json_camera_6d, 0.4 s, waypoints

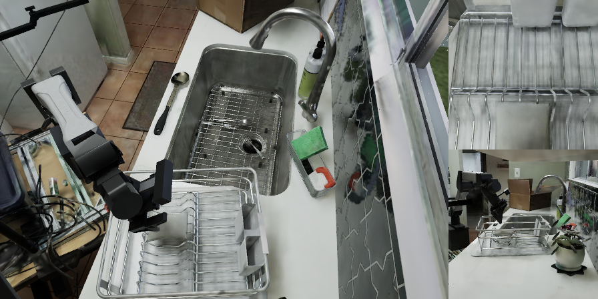R -169 161 766, 57 45 69, 5 82 -57, 74. Camera 1093, 0 -59 -81
{"arm": {"position": [-0.169, 0.161, 0.766], "rotation": [0.821, -0.360, -0.444, 0.048, 0.818, -0.573], "gripper": 0.074}}

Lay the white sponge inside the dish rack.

{"arm": {"position": [-0.198, 0.107, 0.743], "rotation": [0.820, -0.359, -0.445, 0.045, 0.817, -0.575], "gripper": 0.074}}
